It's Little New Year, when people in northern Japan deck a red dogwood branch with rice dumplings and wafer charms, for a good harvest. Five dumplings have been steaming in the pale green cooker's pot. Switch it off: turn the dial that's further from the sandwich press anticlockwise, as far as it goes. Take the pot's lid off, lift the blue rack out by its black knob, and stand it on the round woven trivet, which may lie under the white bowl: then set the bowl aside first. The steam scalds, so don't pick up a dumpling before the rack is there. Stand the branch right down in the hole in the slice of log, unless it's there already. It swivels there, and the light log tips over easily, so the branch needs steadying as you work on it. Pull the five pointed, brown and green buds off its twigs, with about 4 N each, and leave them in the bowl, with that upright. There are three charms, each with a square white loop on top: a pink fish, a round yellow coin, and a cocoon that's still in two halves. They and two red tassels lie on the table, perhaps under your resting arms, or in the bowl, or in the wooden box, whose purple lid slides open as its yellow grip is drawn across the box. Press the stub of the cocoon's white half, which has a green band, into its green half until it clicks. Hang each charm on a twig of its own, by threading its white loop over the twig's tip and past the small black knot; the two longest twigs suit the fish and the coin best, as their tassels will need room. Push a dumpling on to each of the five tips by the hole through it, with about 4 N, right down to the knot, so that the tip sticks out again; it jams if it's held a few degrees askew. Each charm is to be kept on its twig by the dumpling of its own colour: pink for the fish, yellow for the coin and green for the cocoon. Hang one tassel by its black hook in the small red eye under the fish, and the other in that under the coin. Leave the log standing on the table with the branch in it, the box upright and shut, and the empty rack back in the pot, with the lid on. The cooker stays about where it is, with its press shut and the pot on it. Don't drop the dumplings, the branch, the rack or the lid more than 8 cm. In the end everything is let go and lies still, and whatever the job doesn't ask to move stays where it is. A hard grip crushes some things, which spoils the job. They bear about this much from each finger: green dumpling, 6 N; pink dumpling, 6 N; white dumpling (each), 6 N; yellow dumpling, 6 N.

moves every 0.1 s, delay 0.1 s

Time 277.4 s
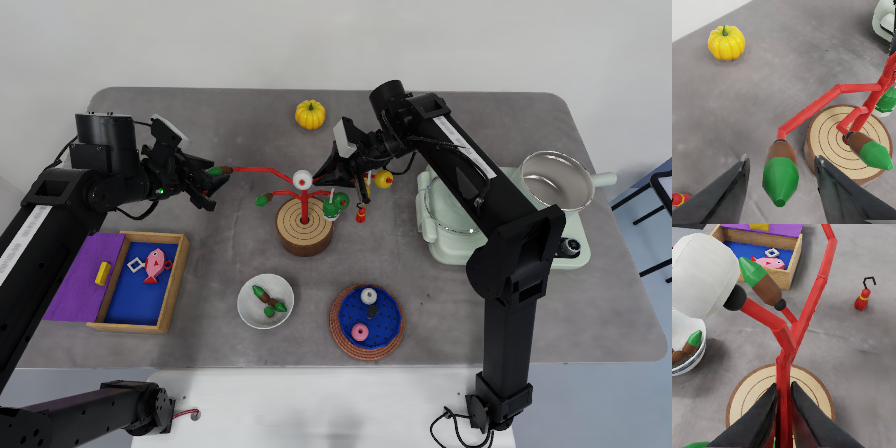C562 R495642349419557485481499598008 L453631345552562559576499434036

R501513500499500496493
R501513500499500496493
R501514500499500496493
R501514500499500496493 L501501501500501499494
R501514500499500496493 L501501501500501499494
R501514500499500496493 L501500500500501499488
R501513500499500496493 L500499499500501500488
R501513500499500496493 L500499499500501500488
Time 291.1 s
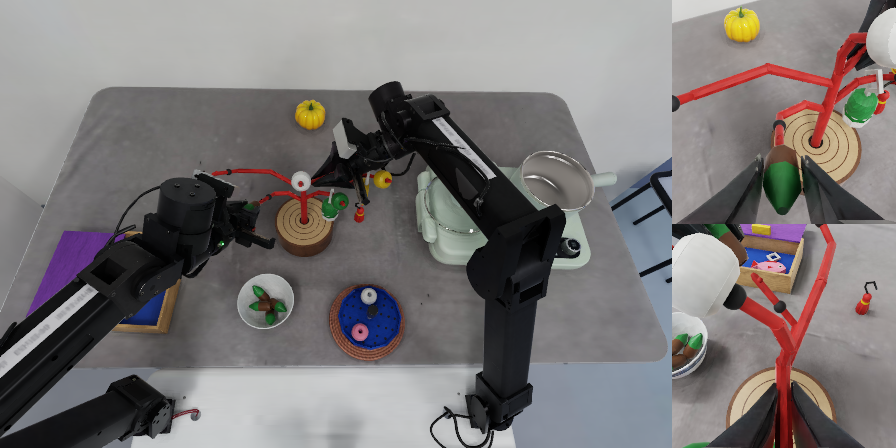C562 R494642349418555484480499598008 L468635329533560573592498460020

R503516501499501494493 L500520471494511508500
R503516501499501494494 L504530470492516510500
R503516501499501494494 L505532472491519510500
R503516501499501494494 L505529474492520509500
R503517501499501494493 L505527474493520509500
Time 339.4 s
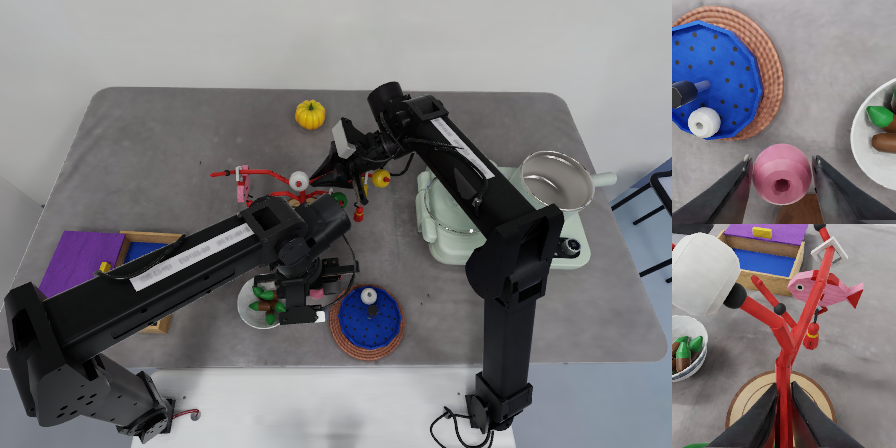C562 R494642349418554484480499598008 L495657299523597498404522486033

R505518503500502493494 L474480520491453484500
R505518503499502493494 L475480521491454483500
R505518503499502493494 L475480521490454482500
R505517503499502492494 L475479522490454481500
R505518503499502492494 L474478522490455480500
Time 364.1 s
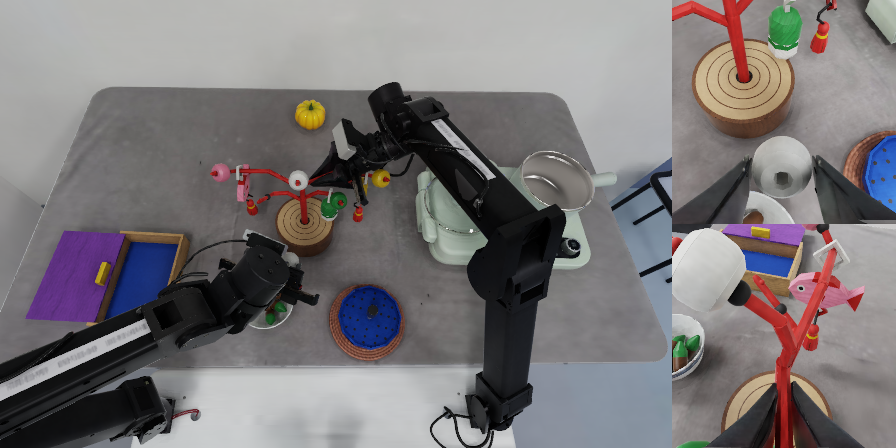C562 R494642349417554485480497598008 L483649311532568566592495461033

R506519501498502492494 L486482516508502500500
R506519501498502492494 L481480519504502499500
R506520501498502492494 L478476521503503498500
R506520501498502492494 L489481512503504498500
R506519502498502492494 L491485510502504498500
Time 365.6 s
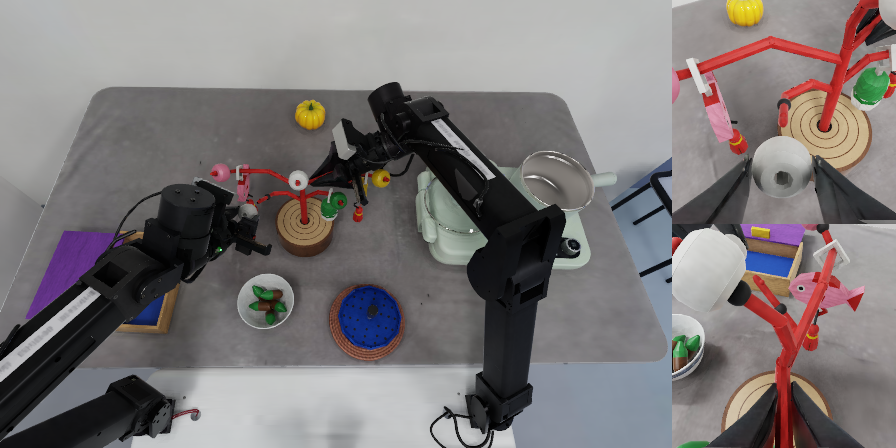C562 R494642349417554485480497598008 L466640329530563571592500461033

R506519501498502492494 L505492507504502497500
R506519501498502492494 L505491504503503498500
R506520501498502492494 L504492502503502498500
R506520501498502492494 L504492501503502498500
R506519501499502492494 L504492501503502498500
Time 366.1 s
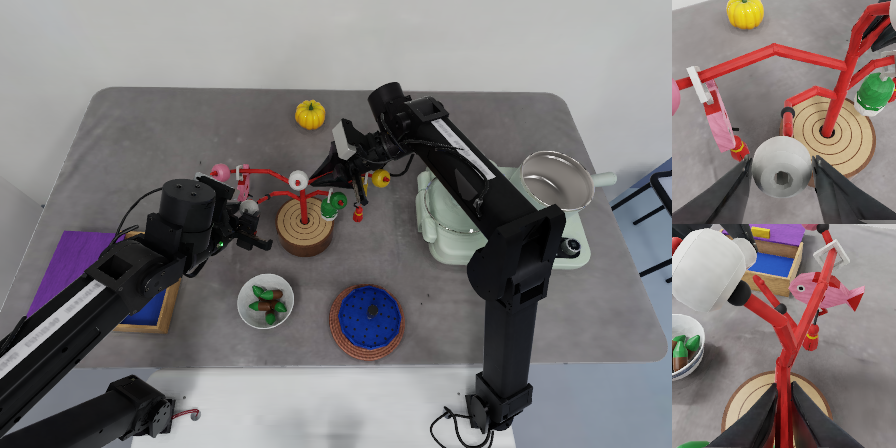C562 R494642349417554485480497598008 L466641331531563571592500460033

R506519501498502492494 L504492501503502498500
R506519502498502492494 L504492501503502497500
R506519502498502492494 L504491501503502497500
R506519501498502492494 L504491501503502497500
R506519501498502492494 L504492500503502498500
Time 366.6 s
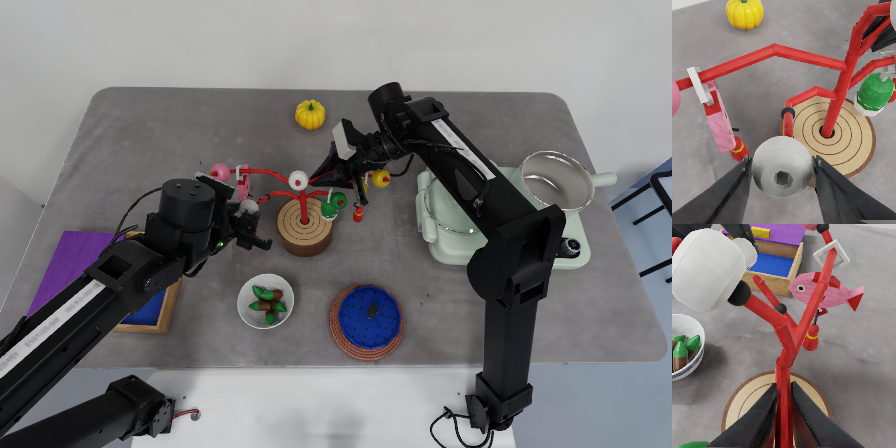C562 R494642349417554485480497598008 L466641331531563571592500460033

R506519501498502492494 L504492500503502498500
R506519501498502492494 L504492500503501498500
R506519501499502492494 L504492500503502498500
R506519501499502492494 L504492500503502498500
R506519502498502492494 L504492501503501498500
R506519502498502492494 L503492501503501498500
R506519502498502492494 L504492501503501498500
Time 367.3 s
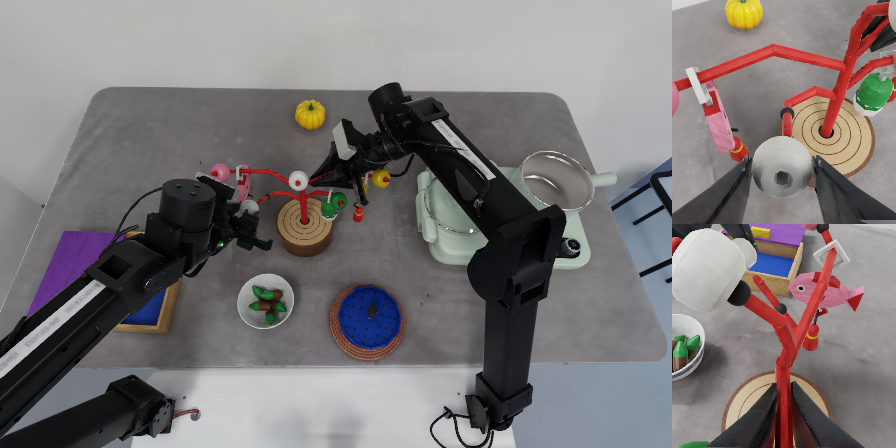C562 R494642349417554485480497598008 L466641331531563571592500460033

R506519501498502492494 L504492501503502497500
R506519501498502492494 L504492501503502497500
R506520501499502492494 L504491501503501498500
R506520502499502492494 L504492500503501498500
R506519502498502492494 L504492500503502498500
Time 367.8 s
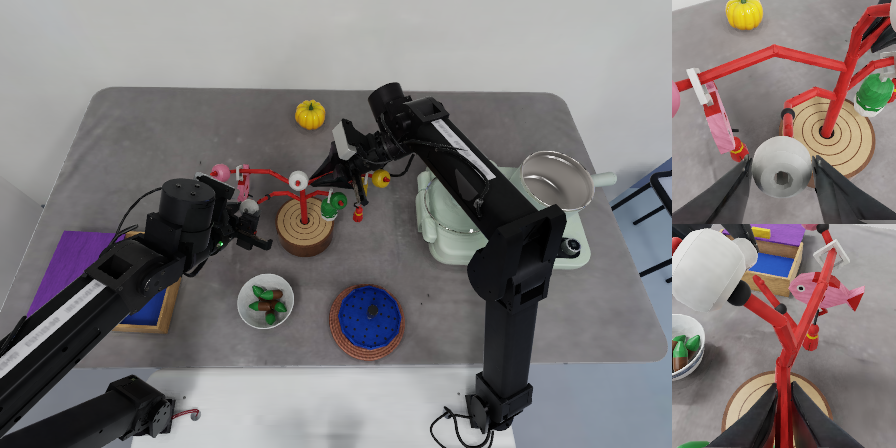C562 R494642349417554485480497598008 L466641332531563571592500460033

R506519502498502492494 L503492500503501498500
R506519502498502492494 L503492500503501497500
R506519502498502492494 L503492500503501497500
R506520501499502492494 L504493501503502498500
R506520501499502492494 L504493501502502498500
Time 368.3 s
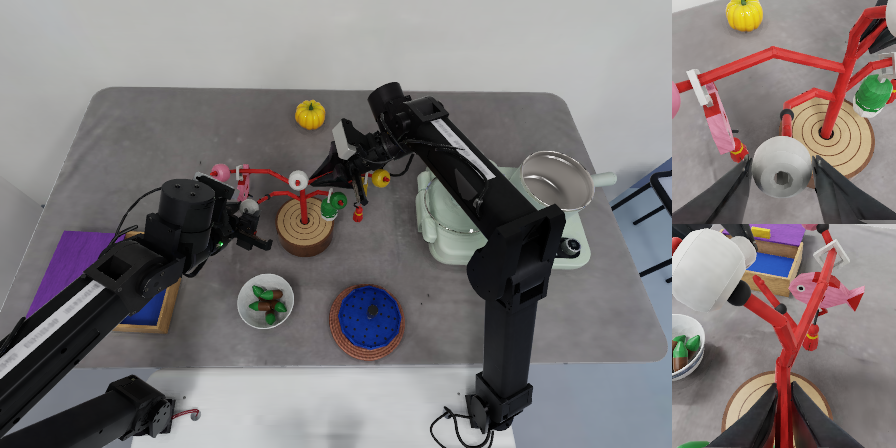C562 R494642349417554485480497598008 L466640331531562572592500460033

R506519502498502492494 L503493501502501498500
R506519502498502492494 L503492500503501498500
R506519502498502492494 L504492500503501497500
R506519502499502492494 L504492500503502497500
R506519502499502492494 L504492500503502498500
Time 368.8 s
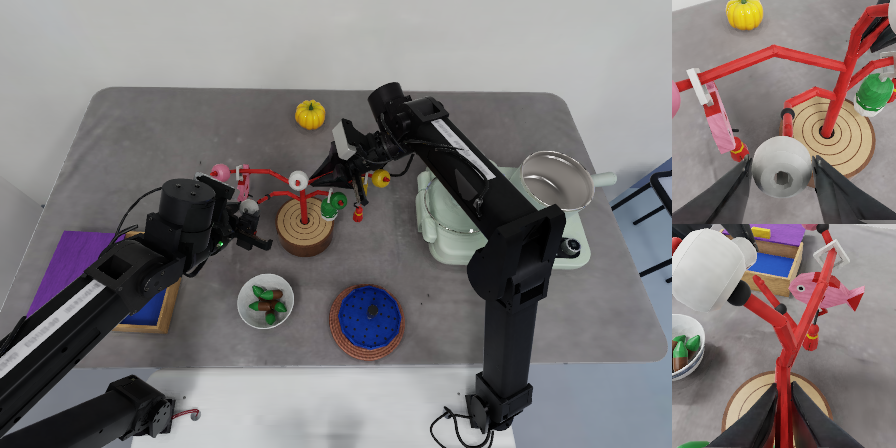C562 R494642349417554485480497598008 L466640331531563571592500460033

R506520502498502492494 L504493501503502498500
R506520502498502492494 L506493503503503497500
R506519502499502492494 L508494504504504496500
R506519502499502492494 L509494504505504496500
R506520502498502492494 L507493503504503497500
R506519502498502492494 L505493501503502497500
R506519501499502492494 L504493500503502498500
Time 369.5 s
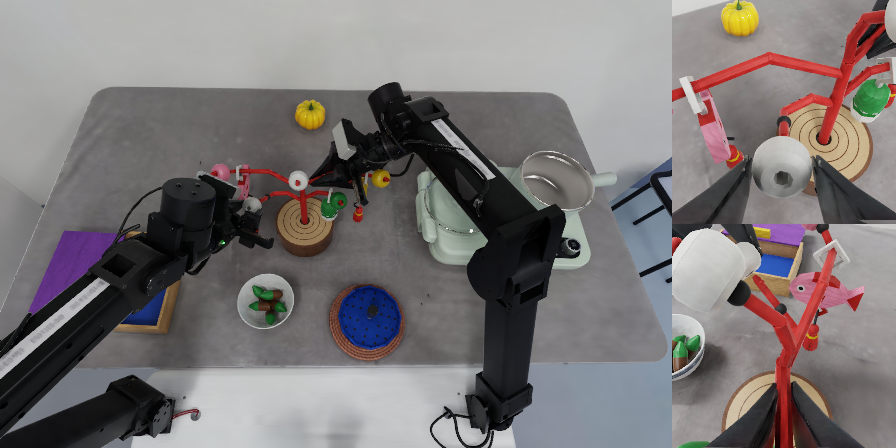C562 R494642349417554484480498598008 L467641333533561572591499458033

R506520501499502492494 L504493500503502498500
R506519502499502492494 L504493500503502498500
R506519502498502492494 L504492500503502498500
R506519502498502492494 L504493500503502498500
R506519502498502492494 L504495500502502498500
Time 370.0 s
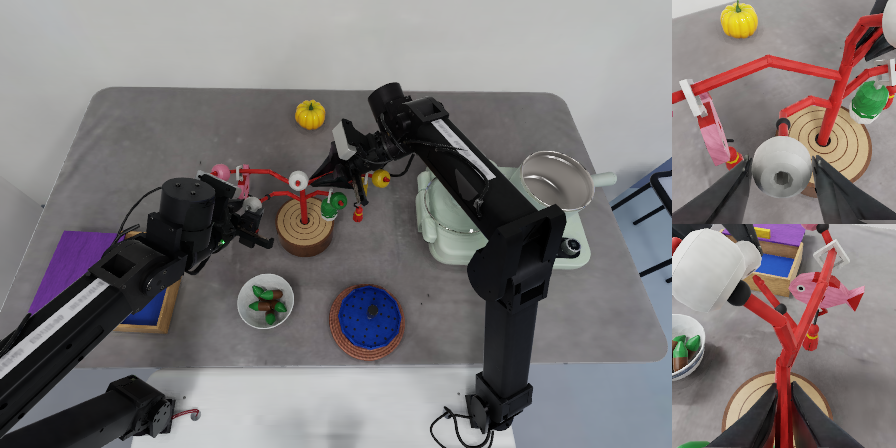C562 R494642349417554485480497598008 L468640333534560572591499458033

R506519502498502492494 L503495500
R506520501499502492494 L503496500
R506519501499502492494 L502496500
R506519502498502492494 L503496500
R506519502498502492494 L503496500
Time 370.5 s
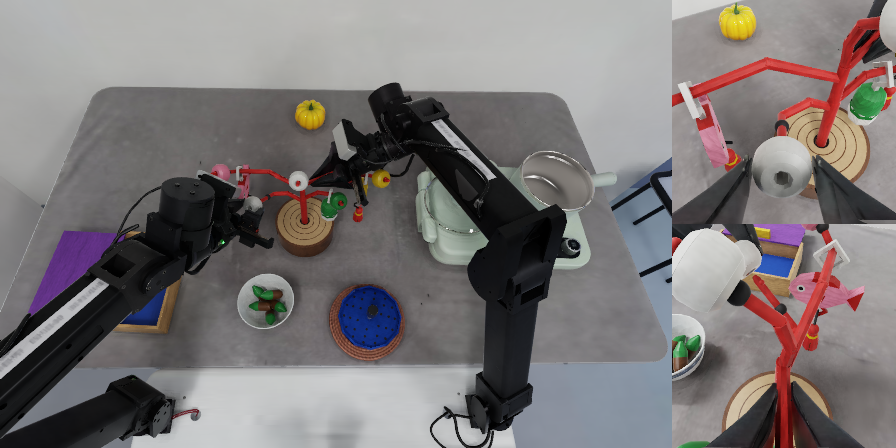C562 R494642349417554485480497598008 L468640333535560572590499457033

R506519502498502492494 L503496500
R506520502499502492494 L502496500
R506520502499502492494 L502496500
R506519502499502492494 L502497500
R506519502498502492494 L502497500
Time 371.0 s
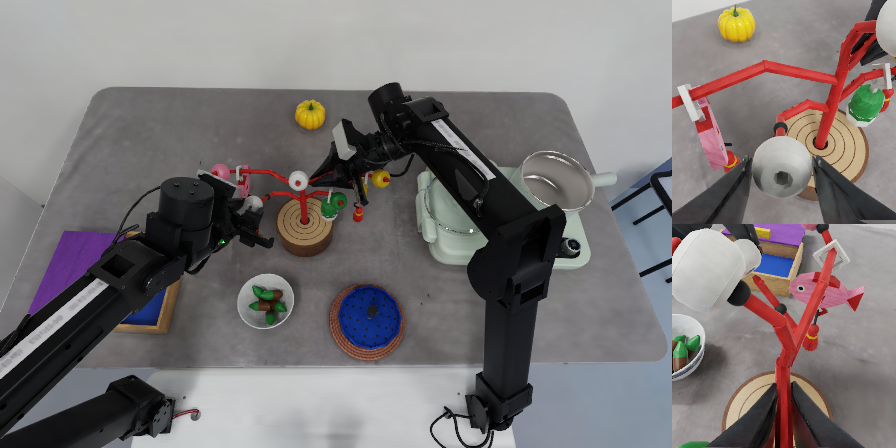C562 R494642349417554485480497598008 L468640333535560572590499457033

R506519502498502492494 L501497500
R506519502498502492494 L501498500
R506519501499502492494 L502498500
R506520501499502492494 L501497500
R506520502499502492494 L501497500
R506519502498502492494 L501497500
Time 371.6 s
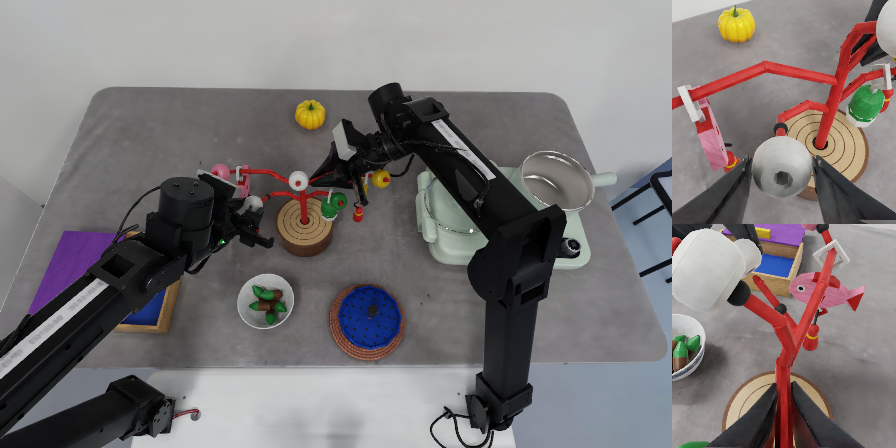C562 R494642349417554485480497598008 L468639333535560572590499457033

R506519502498502492494 L501498500
R506519502498502492494 L501499499500500500500
R506519502499502492494 L500501500
R506519502499502492494 L500503500499499501500
R506520502499502492494 L501505501
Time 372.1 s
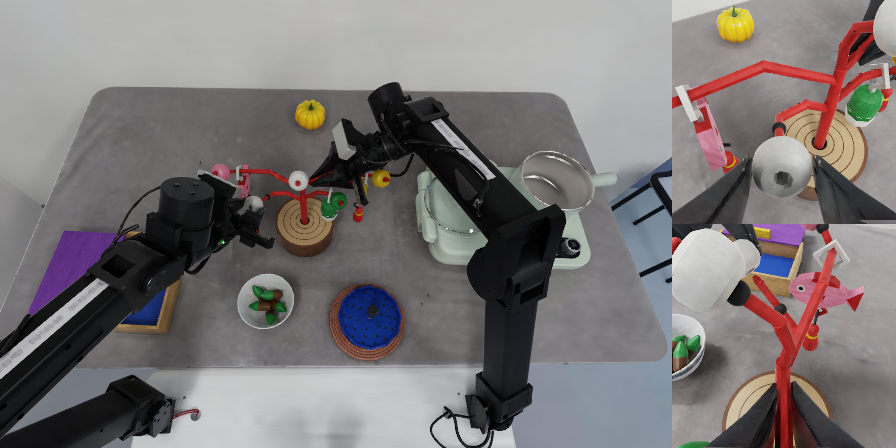C562 R494642349417554484480498598008 L468640333535560572590499457033

R506519502499502492494 L502505503
R506519502498502492494 L503504505
R506519502498502492494 L503504507
R506519502498502492494 L504506507
R506519502499502492494 L505507507
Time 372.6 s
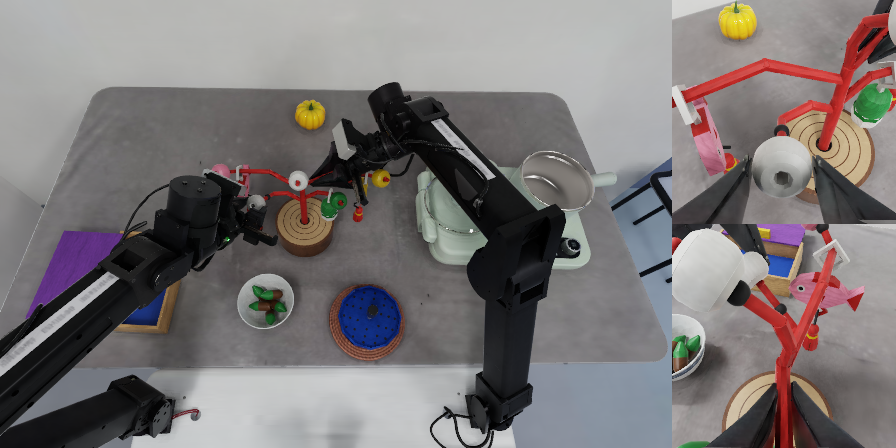C562 R494642349417554484480498598008 L469642335534560572591500458033

R506519501499502492494 L506508508
R506519501499502492494 L505508507
R506519501499502492494 L504507505
R506519502499502492494 L504505504
R506519502498501492494 L503505504
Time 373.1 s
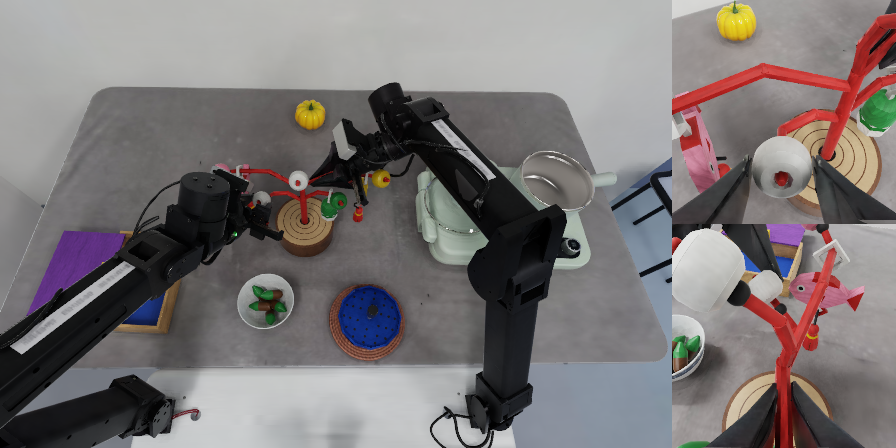C562 R494642349417554485480498598008 L471645339534560572591500458033

R506519502498501492494 L504506505
R506519501499502492494 L504506505
R506519501499502492494 L503503502
R505519500499501492494 L502503500
R505519500499501492494 L502503500
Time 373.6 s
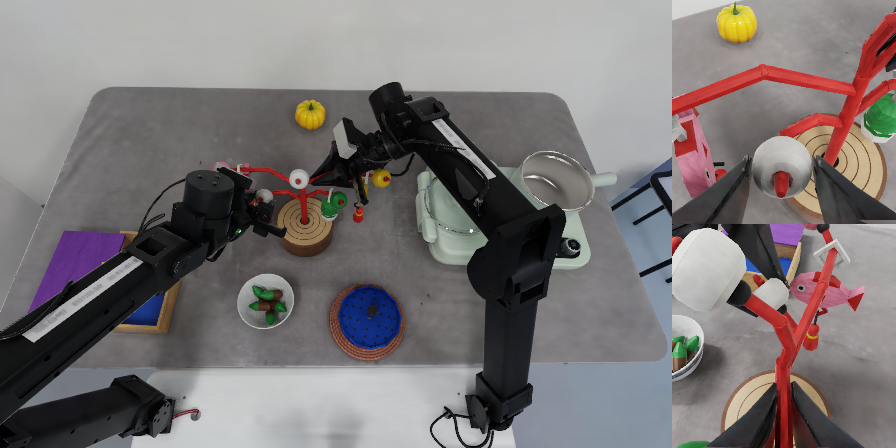C562 R494642349417554485481498598008 L471646341534560573591500458033

R505519500499501492494 L502503499
R505520500499501492494 L502503499
R505519499499501492494 L502503499
R505519500499501492494 L502503499
R505519500499501492494 L502503499
R505509500499501492530 L502503499498500500514
R505499500499501492530 L502503499498500500514
R503496498499500496521 L501501499499500499508
R501494499 L501497500
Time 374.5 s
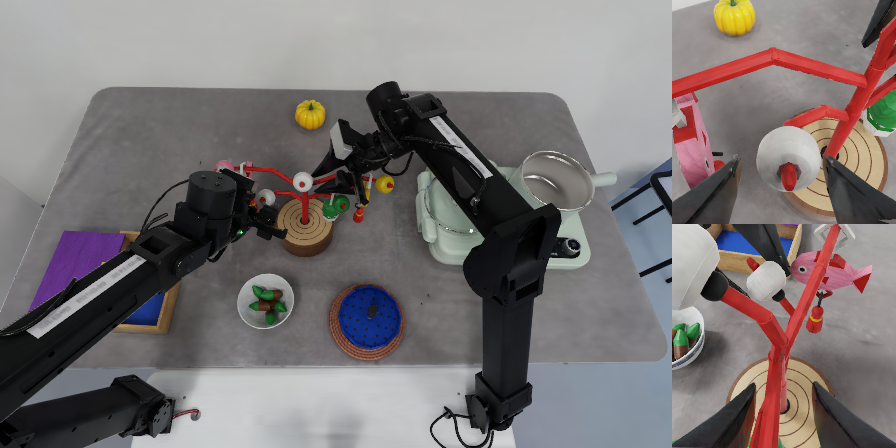C562 R495644349421560485482501598033 L472648340533562571591500458046

R510486500 L497489492
R518474501 L492482483
R517478501 L493486485
R511482487496502496500 L489492485
R506481475493504491500 L484493482498499502500
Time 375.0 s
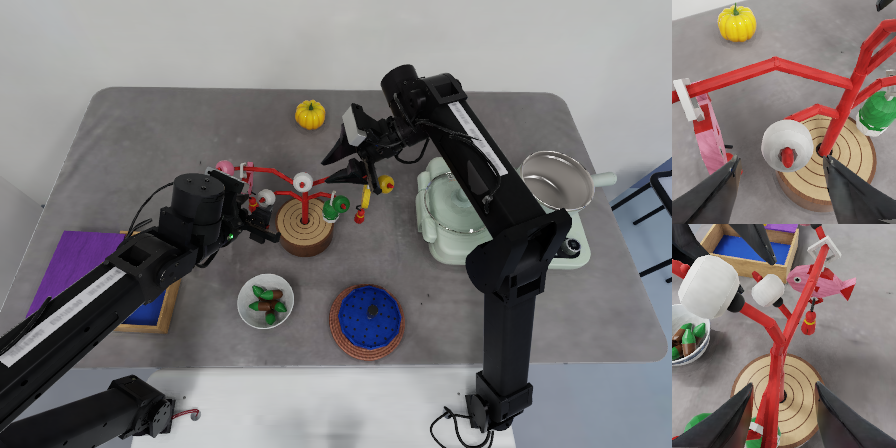C562 R500636350422561486482500598036 L469642336534560572591499458046

R506480477495504491500 L485493484
R506483478496506491500 L478503489496497505500
R507491477495508489500 L468510492494495507500
R506492475495508489500 L465512491494495508500
R509498474495510489500 L465511490492495509500
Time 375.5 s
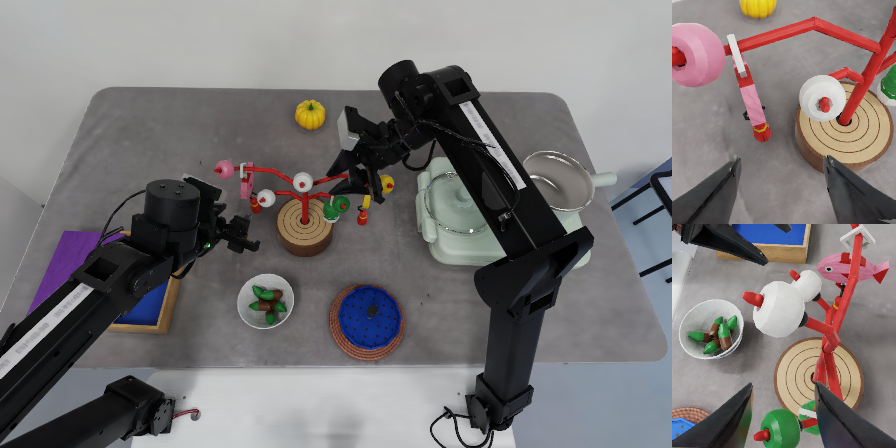C562 R502630339432572486491510599036 L459642331527566570593502463046

R512506473496512488500 L464513490490494509500
R510505480498510491500 L471509492492495508500
R507504487499512491500 L471508492491495508500
R507506489499514490500 L467509492490494508500
R505503492500511492500 L474507493492495506500
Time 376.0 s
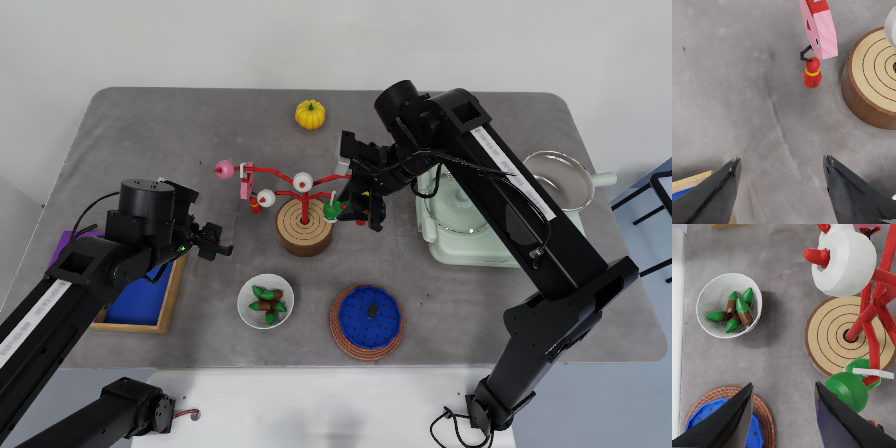C562 R506633328444583492509516598036 L444648327512578561595509471046

R506503492501513493500 L474508493490495506500
R508507490502516492500 L468508492488494507500
R506504493502512494500 L475506493491495505500
R506504493503513495500 L476507492490495504500
R509510489504516494500 L470508492487494504500
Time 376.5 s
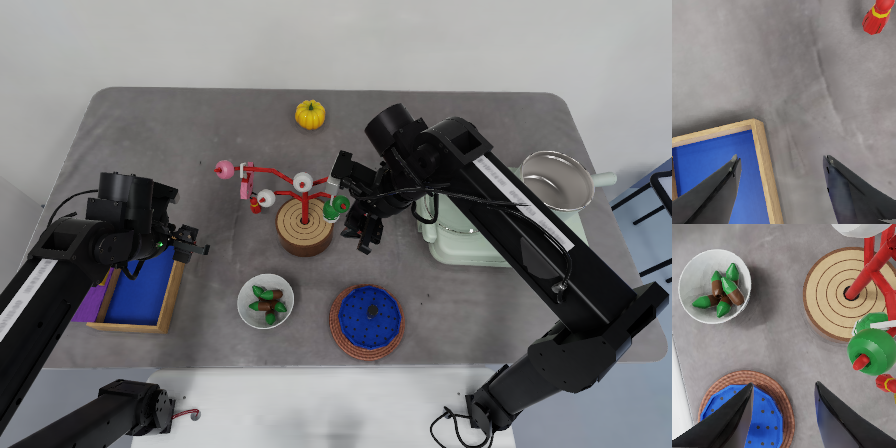C562 R509637323454589501528513595036 L432652325500587549597513478046

R506505491504513496500 L477506493490496503500
R507506492505515498500 L476507491489496502500
R509512488505517498500 L470508491487495501500
R508508490505514499500 L476507492489496501500
R508510490506513500500 L479507491490497500500
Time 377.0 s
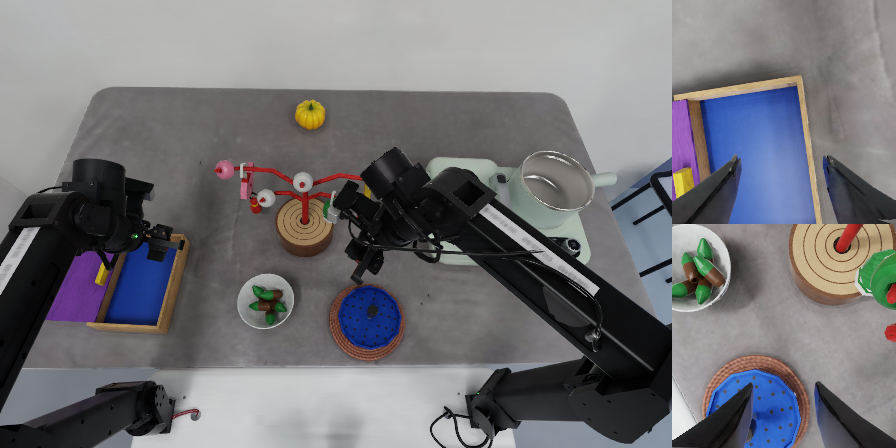C562 R514643315464593513548506588036 L419656323492594532598513485046

R511516485506513500500 L475507491490496499500
R511516483505513501500 L473508491489496498500
R511516483505509502500 L474508490489497497500
R511517482504505502500 L473508490490497497500
R512518481503503502500 L473508490490497497500
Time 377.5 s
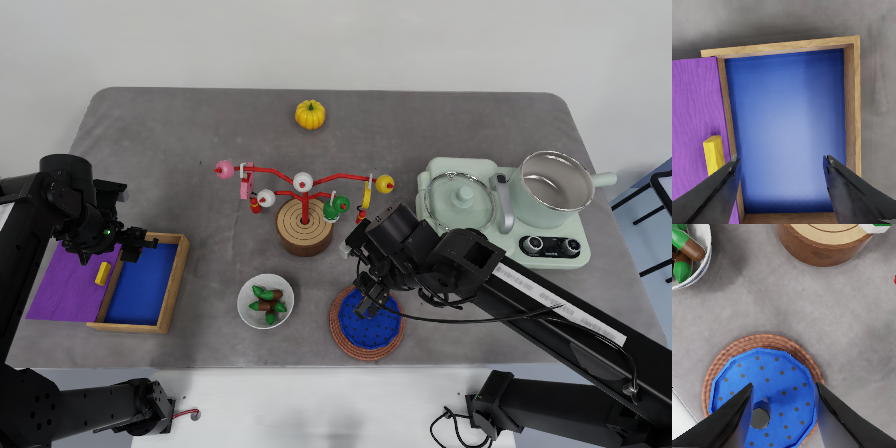C562 R520654305470592524562500579036 L405661319493599514599509491046

R508511488502502502500 L481506493492498497500
R506509490502502502500 L485505494494499497500
R505508491503501502500 L486504494496499497500
R505508491 L486504494496499497500
R504505494502501502500 L490503495497500497500
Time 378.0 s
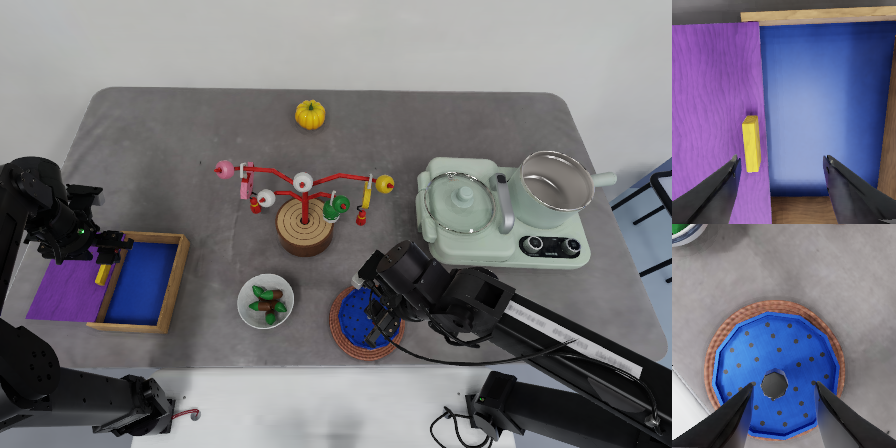C562 R525662297470592525563500578036 L394664317495600504600505495046

R503503496502501502500 L493502495497500497500
R502501497502501502500 L495501496498500498500
R501501498502501502500 L496501496498500498500
R501501498 L496501497498500498500
R501501498 L496501497498499498500
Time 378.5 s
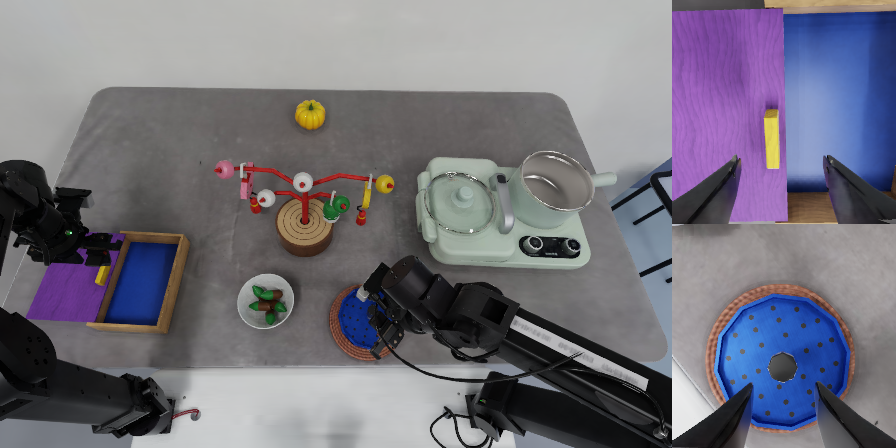C562 R527665293470592525563500578036 L390666316497600501600503496046

R501500498 L496501496498499498500
R501499500 L498500496
R500497502 L500500497
R499496503 L502499498
R499496503 L502499499
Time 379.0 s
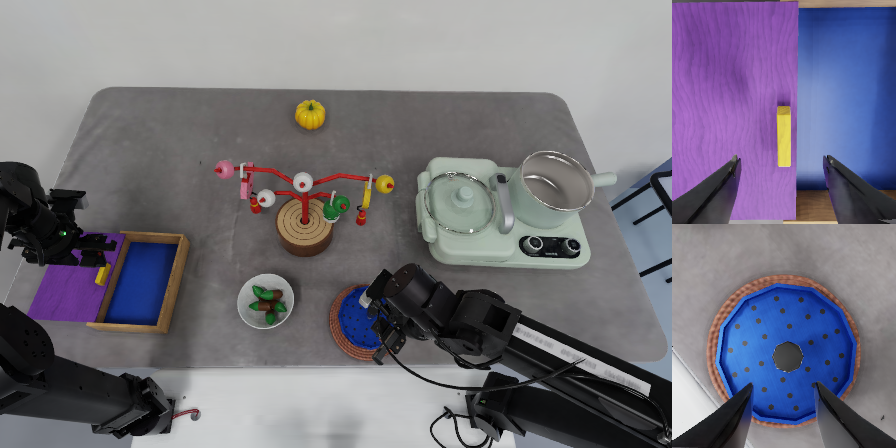C562 R528667292469592525563500578036 L388666315498600500600502497046

R499496503 L503499498
R499496503 L503499498
R499496503 L503499498
R499496503 L503499498
R499497503 L503499498
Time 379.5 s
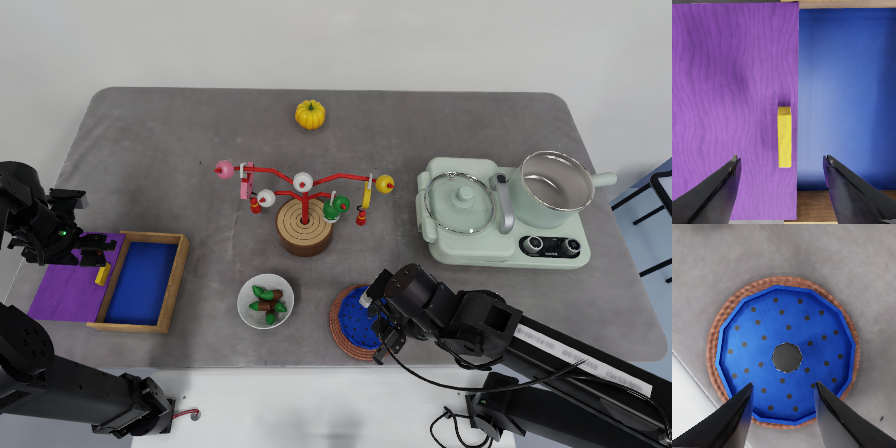C562 R528666292469592525563500578036 L388666315498600500600502497046

R499498502 L503499498
L502499498
hold
hold
hold
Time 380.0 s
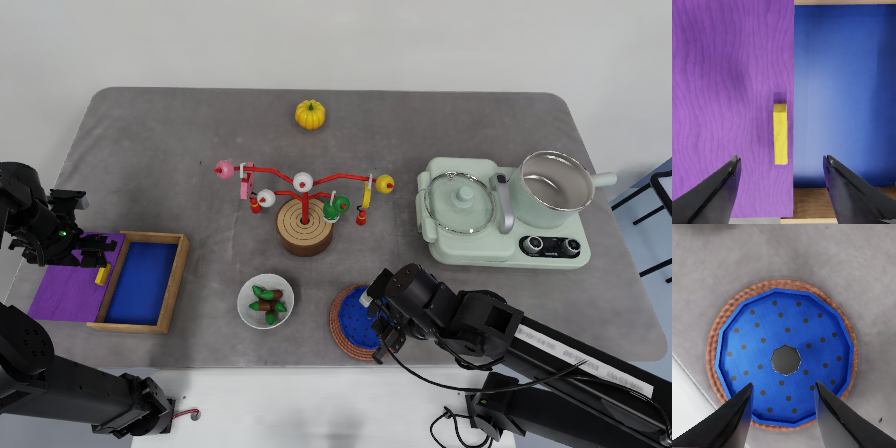C562 R527666292469591526563500577036 L388666315499600499600501497046

L500509500500500500495
L499516499500500500495
L499518499500500500495
L499515500500500500495
L499513501
L499511500
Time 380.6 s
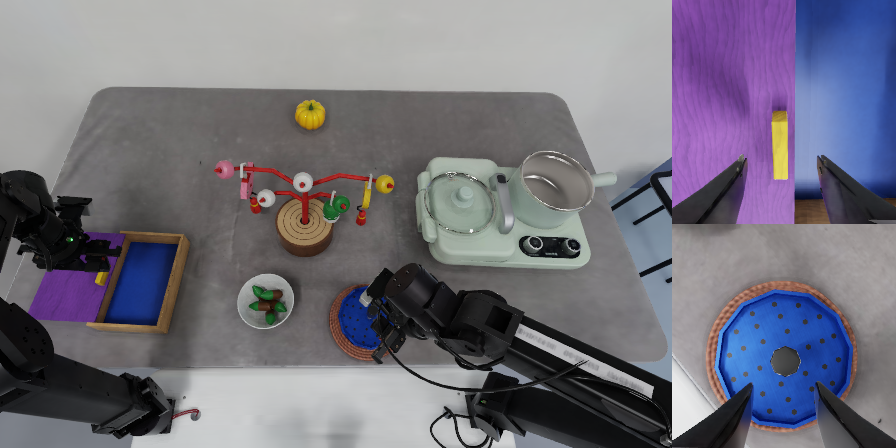C562 R527666292468591526563499577036 L388672315499600499600501497038

L500510499
L500510499
L500510499
L500510500
L500507500
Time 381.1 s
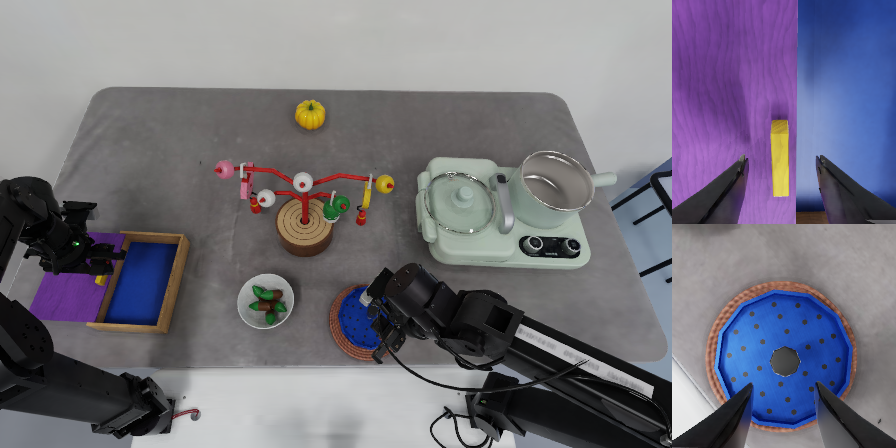C562 R527666292468591526563499577036 L388675315499600499600501497037

L500505500
L500503499
L500502499
L500502498
L500502498
L500502499
L501502499
L501502499
L500502499499500500492
L500502499499500500492
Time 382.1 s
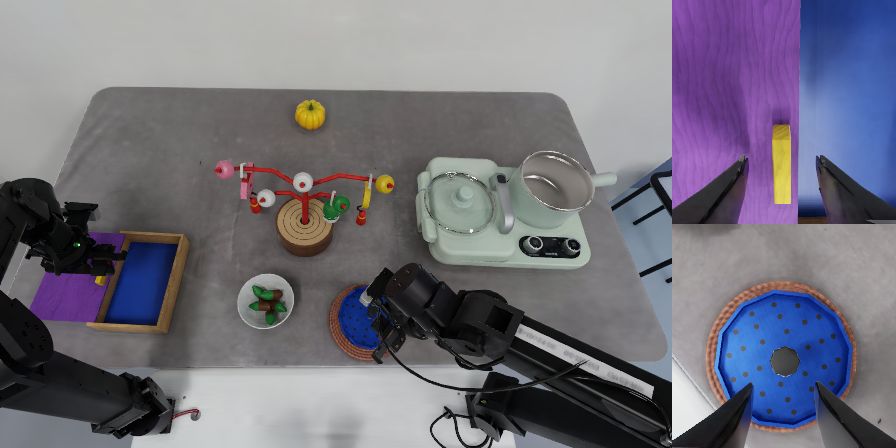C562 R527666292468591527563499577036 L388677315499600500600501497036

L500502499499500500484
L500501499500500500484
L500501499500500500485
L500501499500500500489
L500501499499500500491
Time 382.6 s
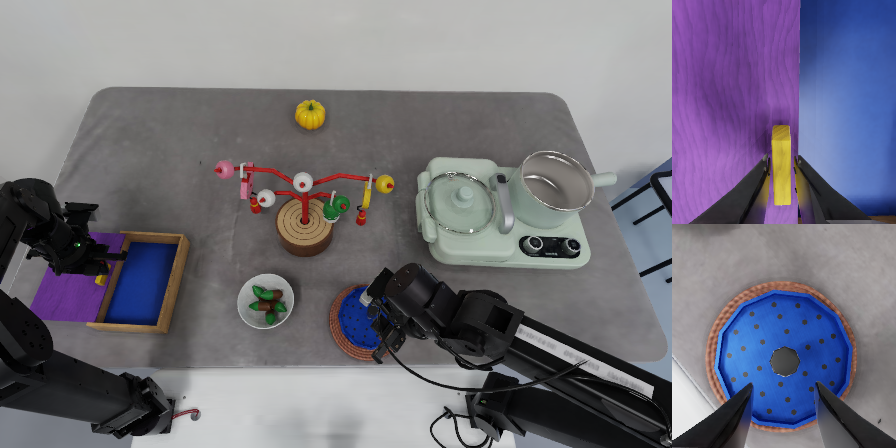C562 R527666292468591527563499577036 L388677315499600499600501497011

L500501499500500500493
L500501499500500500495
L500501499500500500495
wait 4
L506503499
L512505498
L524504497
L533504497
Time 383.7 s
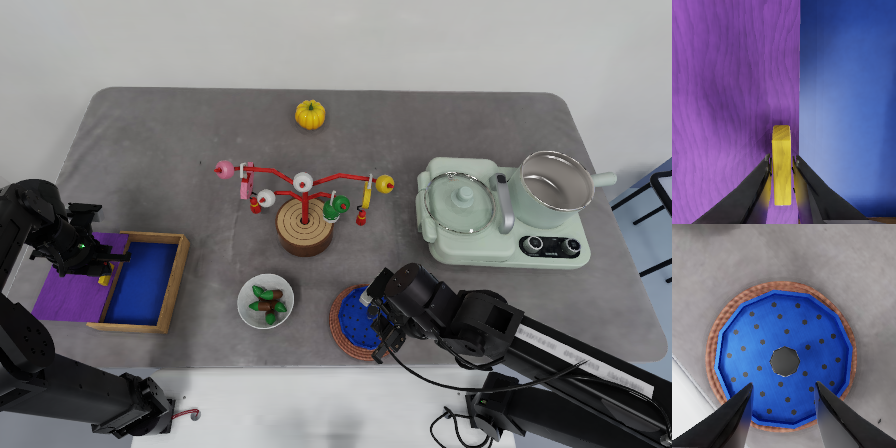C562 R527666292468591527563499577036 L391677315499600501600501497010

L538504497
L538504497
L536504497
L530504497
L524504497
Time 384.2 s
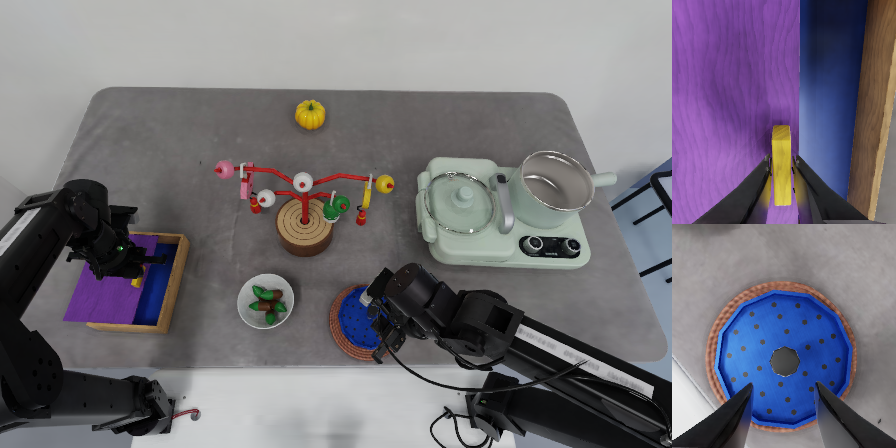C562 R527666292468591527563499577036 L407677314499600501600501497010

L515504498
L513504498
L513504498
L513504498
L511504498
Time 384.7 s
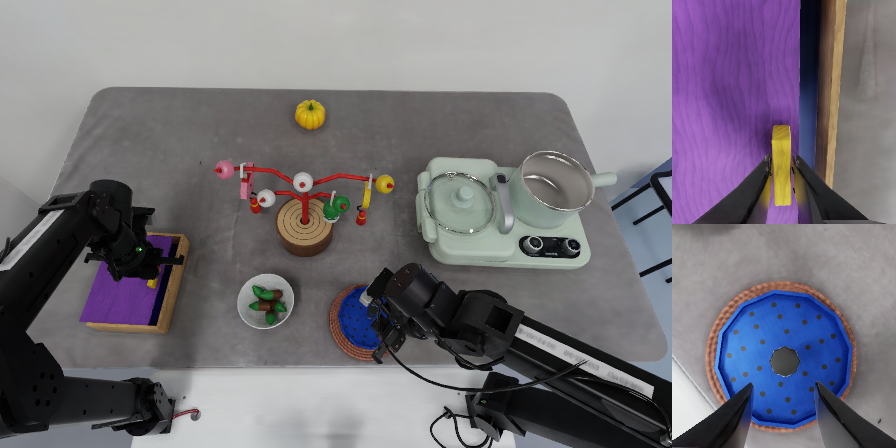C562 R527666292468591527563499577036 L414677313499600500600501497010

L510504498
L509504498
L509504498
L509504498
L507504498
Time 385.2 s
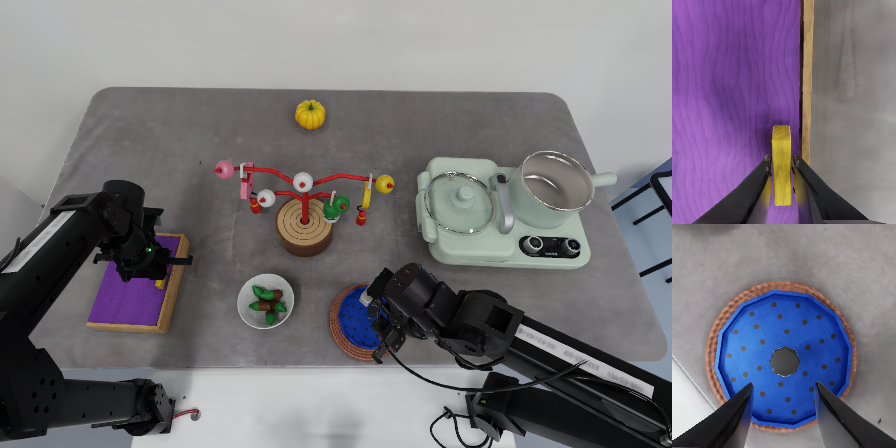C562 R527666292468591527563499577036 L418677313498600500600502497010

L505504498
L504504498
L504504498
L505504498
L504504498
L505504498
L505504498
R500500500500500500508 L504504498498500499525
R500500500500500500508 L504504498498500499525
R500500500500500500505 L503502499499500499517
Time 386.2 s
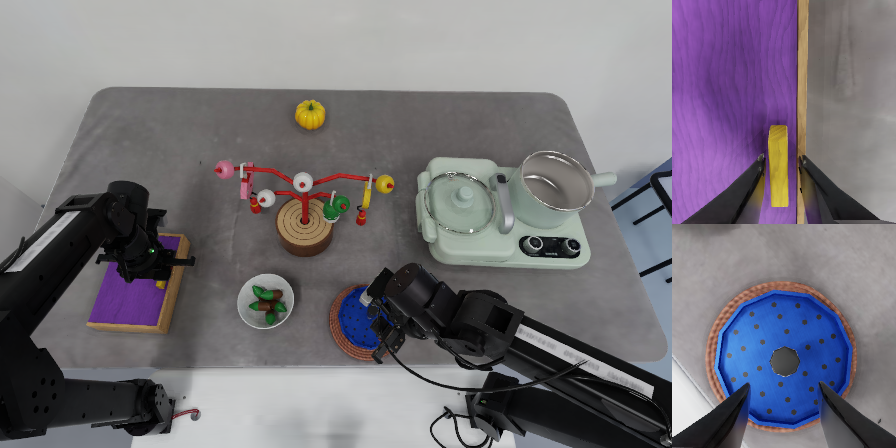C562 R527666292468591527563499577040 L419677313498600500600502496017

hold
hold
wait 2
R497507503
R494513505
R494515506
